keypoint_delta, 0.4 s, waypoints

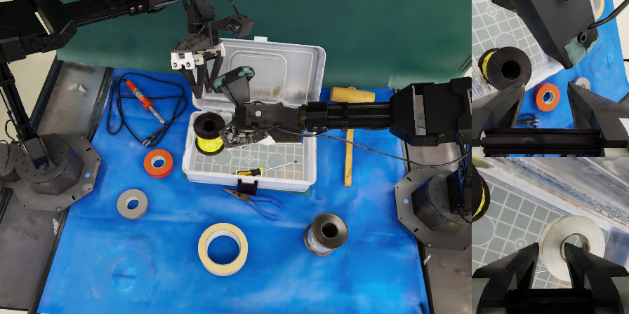R 67 736 435, 16 90 41, 90 -31 32, 25. L -56 634 475, 11 76 -64, -41 -55 -72, 39. Camera 849, 2 90 44, 100 -2 0

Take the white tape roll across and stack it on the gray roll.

R423452461454495496408506512 L515531500500495495504501500
